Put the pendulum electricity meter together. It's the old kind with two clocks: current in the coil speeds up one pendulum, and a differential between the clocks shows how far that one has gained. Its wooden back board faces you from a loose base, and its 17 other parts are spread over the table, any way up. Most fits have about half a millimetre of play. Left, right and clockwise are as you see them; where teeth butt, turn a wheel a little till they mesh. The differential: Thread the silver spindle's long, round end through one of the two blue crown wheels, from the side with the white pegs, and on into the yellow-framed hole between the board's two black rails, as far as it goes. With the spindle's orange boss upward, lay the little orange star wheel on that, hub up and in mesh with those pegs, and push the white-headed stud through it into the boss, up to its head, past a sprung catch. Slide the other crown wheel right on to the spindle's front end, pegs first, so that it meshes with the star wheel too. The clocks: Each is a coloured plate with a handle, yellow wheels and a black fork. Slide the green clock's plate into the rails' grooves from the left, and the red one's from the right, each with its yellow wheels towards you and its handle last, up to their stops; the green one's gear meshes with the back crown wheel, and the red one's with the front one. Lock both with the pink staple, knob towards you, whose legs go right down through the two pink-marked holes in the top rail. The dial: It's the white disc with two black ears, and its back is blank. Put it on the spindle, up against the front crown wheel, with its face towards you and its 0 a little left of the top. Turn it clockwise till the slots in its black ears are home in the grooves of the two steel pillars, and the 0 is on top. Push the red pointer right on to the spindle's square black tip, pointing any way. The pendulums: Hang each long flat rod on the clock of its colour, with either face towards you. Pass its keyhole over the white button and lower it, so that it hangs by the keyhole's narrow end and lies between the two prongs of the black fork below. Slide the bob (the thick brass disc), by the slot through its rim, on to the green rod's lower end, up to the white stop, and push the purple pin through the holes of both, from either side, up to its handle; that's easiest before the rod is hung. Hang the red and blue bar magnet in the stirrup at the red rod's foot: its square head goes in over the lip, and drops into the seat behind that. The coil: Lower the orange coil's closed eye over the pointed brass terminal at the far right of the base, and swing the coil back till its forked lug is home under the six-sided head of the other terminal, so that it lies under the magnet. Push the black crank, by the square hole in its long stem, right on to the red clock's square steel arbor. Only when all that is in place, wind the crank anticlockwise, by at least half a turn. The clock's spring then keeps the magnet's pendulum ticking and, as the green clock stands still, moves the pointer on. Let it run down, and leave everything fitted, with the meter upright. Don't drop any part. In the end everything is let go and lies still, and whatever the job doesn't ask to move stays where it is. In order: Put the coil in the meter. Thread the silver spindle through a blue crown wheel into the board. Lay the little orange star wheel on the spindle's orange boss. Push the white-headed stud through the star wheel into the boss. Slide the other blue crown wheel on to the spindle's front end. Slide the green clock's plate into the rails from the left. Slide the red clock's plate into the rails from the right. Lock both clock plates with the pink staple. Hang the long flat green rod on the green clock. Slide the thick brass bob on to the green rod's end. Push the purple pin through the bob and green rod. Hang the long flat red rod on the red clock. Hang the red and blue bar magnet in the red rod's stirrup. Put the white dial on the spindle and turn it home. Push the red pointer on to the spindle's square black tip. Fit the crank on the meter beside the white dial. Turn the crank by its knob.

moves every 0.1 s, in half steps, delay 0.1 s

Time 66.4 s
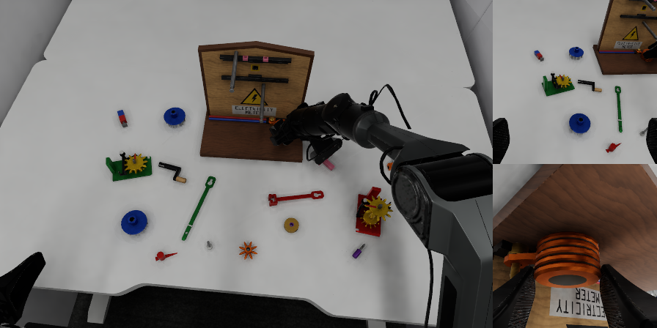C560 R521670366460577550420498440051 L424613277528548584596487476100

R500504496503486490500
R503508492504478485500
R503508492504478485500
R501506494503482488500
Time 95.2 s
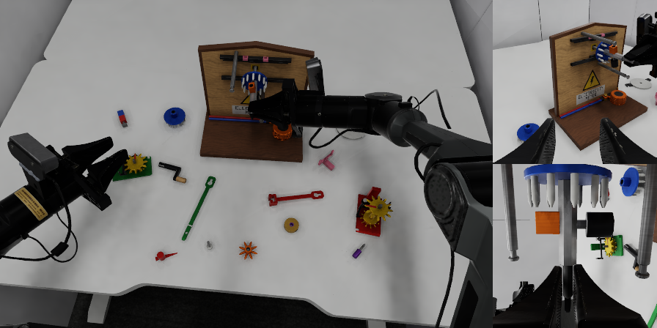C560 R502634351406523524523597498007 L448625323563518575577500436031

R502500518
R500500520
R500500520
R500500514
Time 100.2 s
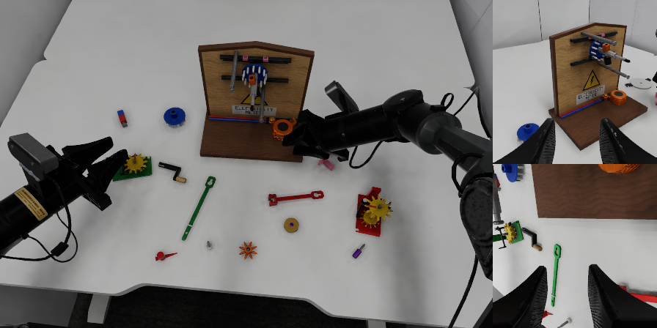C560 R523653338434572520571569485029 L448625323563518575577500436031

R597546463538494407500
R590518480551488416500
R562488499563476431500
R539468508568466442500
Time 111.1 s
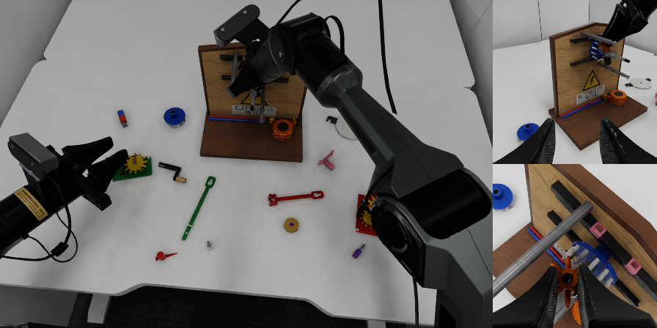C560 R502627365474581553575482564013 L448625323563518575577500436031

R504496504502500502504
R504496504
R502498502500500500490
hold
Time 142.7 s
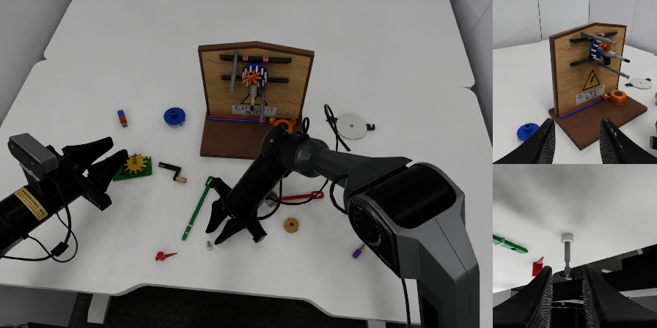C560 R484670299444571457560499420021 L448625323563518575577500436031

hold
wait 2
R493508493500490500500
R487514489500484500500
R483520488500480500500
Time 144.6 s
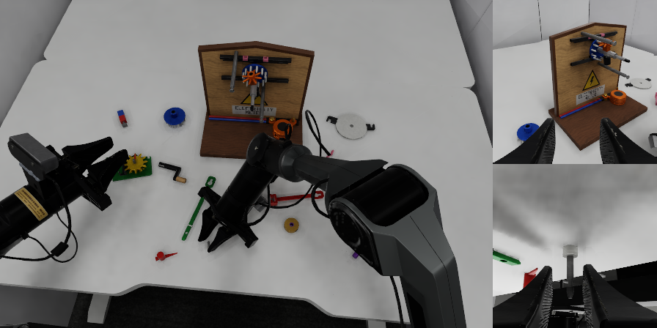C560 R480675297448571453566499425021 L448625323563518575577500436031

R497504494
hold
hold
hold
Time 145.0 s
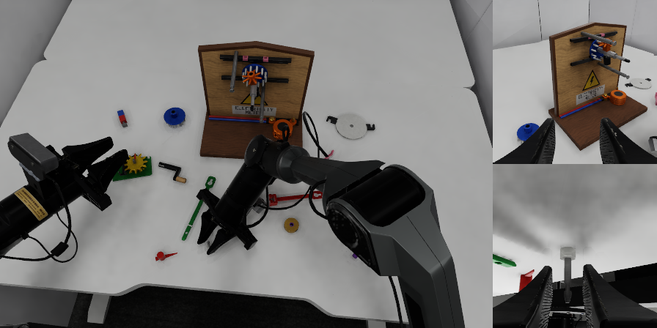C560 R480675296448571452567499426021 L448625323563518575577500436031

R500500502500500500479
R500500502500500500479
R500500500500500500492
hold
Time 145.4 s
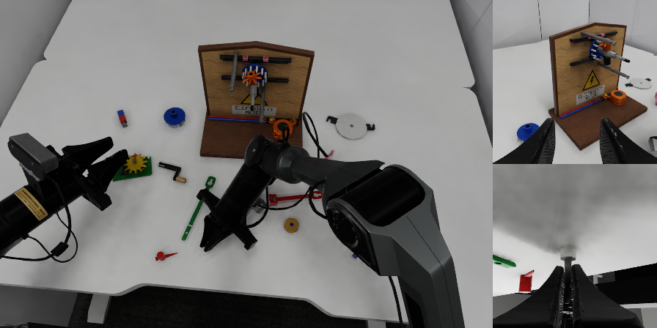C560 R480675296448571452567499426004 L448625323563518575577500436031

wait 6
R500500502500500500518
R500500502500500500518
R500500500500500500512
hold
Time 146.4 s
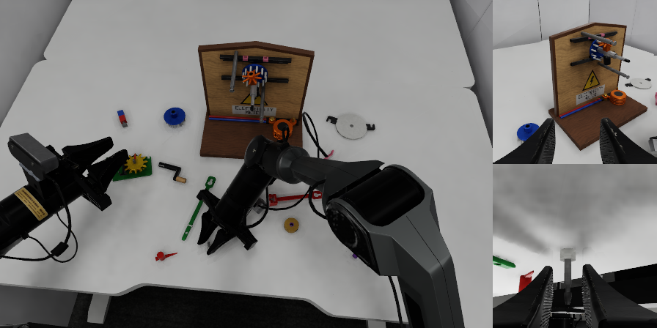C560 R480675296448571452567499426020 L448625323563518575577500436031

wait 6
R507490507
R513482513
R518476516500502500500
R520472518
R522470518
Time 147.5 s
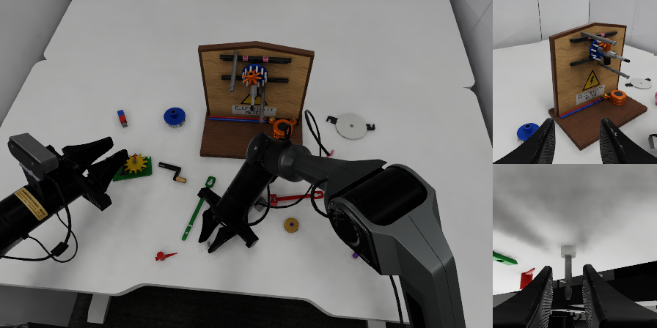C560 R481674297448571452567500426020 L448625323563518575577500436031

R522470518500502500500
R517476512
R513484509
R509490505
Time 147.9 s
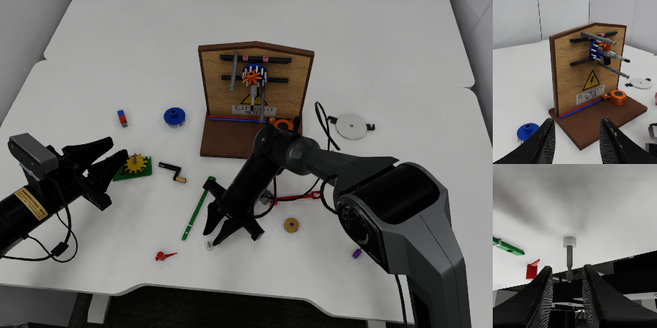C560 R483671299447571453567500425020 L448625323563518575577500436031

R506492503
R504492504
R504492504
R504492502
R504496502
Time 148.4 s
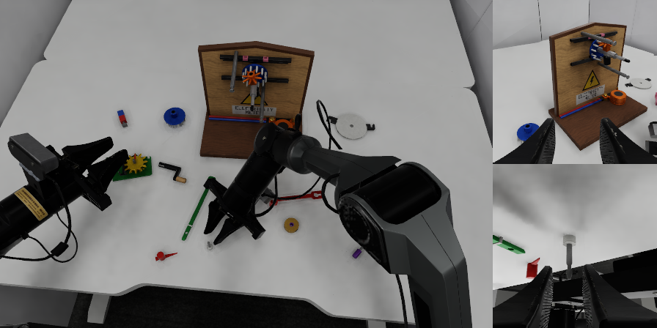C560 R483670299447571453567500425020 L448625323563518575577500436031

hold
hold
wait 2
R500496500500508500500
R502492500500514500500
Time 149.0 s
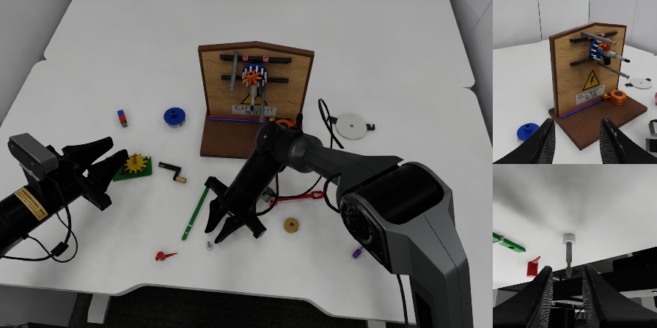C560 R484670300447571453567500425020 L448625323563518575577500436031

R502498498500518500500
R498508500500520500500
R496512500500516500500
R496508502500510500500
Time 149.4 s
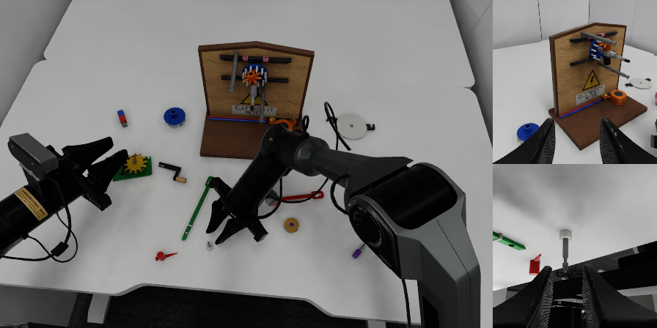C560 R484669299445571457561499421020 L448625323563518575577500436031

R496504502500506502500
R498502502
R498504502
R498504502
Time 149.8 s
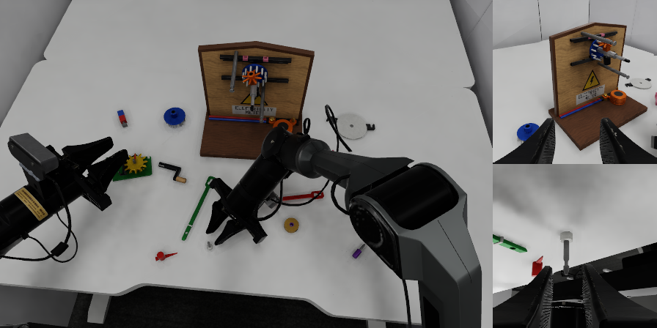C560 R484669299444571458559499420020 L448625323563518575577500436031

hold
hold
hold
hold
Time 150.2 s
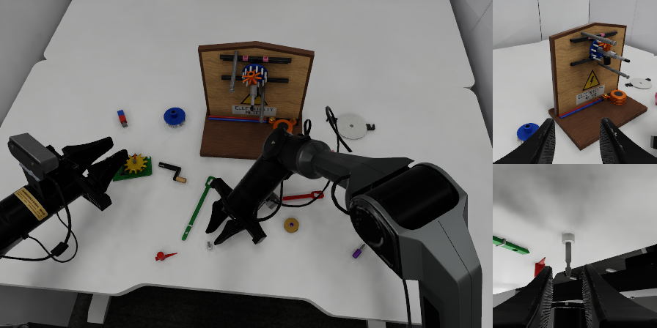C560 R484670299443571459558499419020 L448625323563518575577500436031

hold
R493508495500492498500
R487514489500486498500
R483520488500482498500
R484520482498480498500
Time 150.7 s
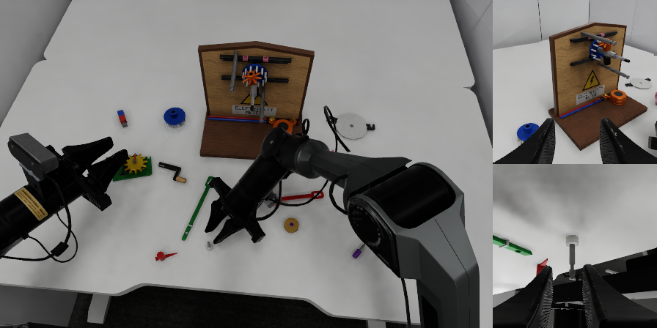C560 R483671300443571458559500420020 L448625323563518575577500436031

R488516481498482498500
R490514483498488500500
R490514485498492500500
R490516485498494498500
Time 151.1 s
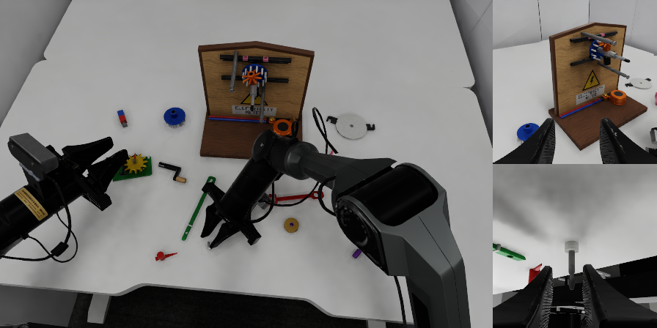C560 R482673298446571455564500423020 L448625323563518575577500436031

R488516483
R489514487
R491510491
R493508495
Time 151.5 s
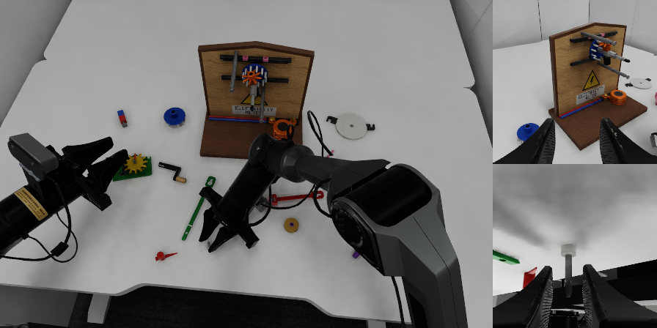C560 R481674297447571454565499424020 L448625323563518575577500436031

R495508494
R495506494
R495506494
R496504496
R496502498
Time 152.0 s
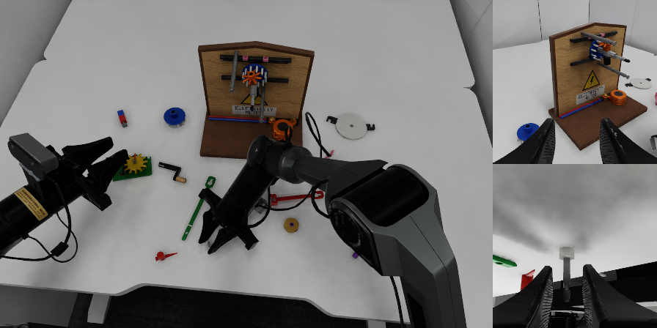C560 R480675296448571453566499425020 L448625323563518575577500436031

hold
hold
hold
hold
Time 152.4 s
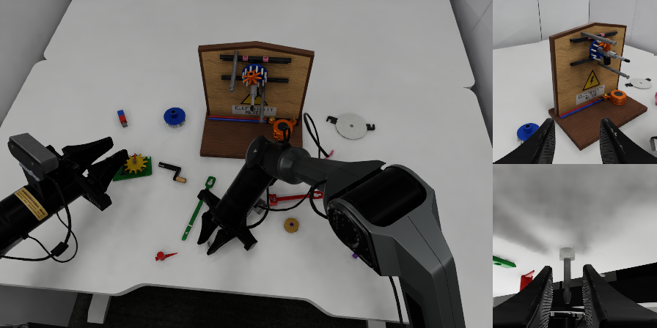C560 R480675296448571453566499425020 L448625323563518575577500436031

R500500500500500500480
R500500500500500500480
R502500500500500500492
hold
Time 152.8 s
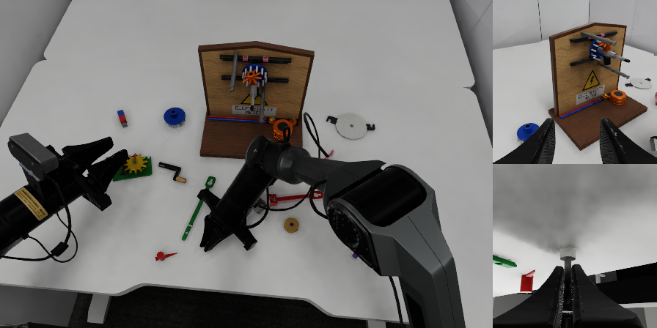C560 R480675296448571453566499425004 L448625323563518575577500436031

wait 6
R500500500500500500518
R500500500500500500518
R500500500500500500512
hold
